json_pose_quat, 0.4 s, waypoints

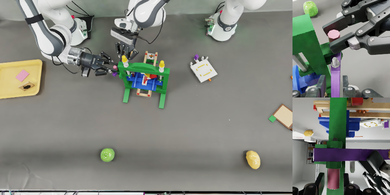R 388 -155 259, 18 96 -24, -98 18 -1, 29. L 335 -120 223, 60 -35 -72, -51 -86 0, 26. Camera 827 39 1061, -32 -4 -95, 0 100 -4
{"right": {"position": [0.388, -0.155, 0.259], "rotation": [0.477, -0.507, 0.601, 0.392], "gripper": 0.029}, "left": {"position": [0.335, -0.120, 0.223], "rotation": [0.096, 0.895, -0.246, 0.359], "gripper": 0.026}}

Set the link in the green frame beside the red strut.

{"right": {"position": [0.388, -0.154, 0.259]}, "left": {"position": [0.334, -0.121, 0.224], "rotation": [0.096, 0.895, -0.247, 0.359]}}
